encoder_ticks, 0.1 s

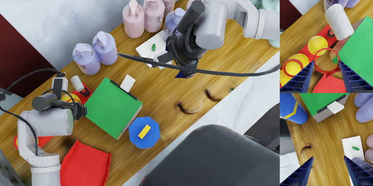R joints -22 -73 30 -113 -78 66 -128, 310 -271 208, 10 33 -94, 96 -29 -1, 75. L joints -43 22 -31 -81 36 80 91, 443 66 153, 24 -23 -94, -66 -75 2, 61. Camera 173 -1 1135, 15 -14 -98, -68 -73 0
1798,1212,2390,759,1165,2799,589,75,1555,2297,1693,1128,2459,2958,3084,61

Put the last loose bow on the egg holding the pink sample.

1798,1212,2390,759,1165,2799,589,76,1547,2287,1703,1154,2432,2943,3043,54
